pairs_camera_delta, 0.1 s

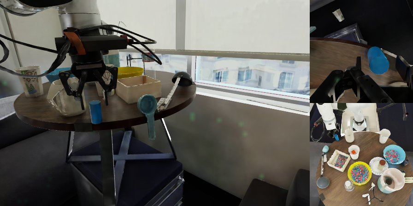R -162 3 495, 3 93 36, -91 18 -39, 58. Camera 234, -3 -93 -36

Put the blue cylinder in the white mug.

position x=+2 y=-3 z=-1 rotation rx=+0.0 ry=+0.3 rz=+0.1 grip=+1
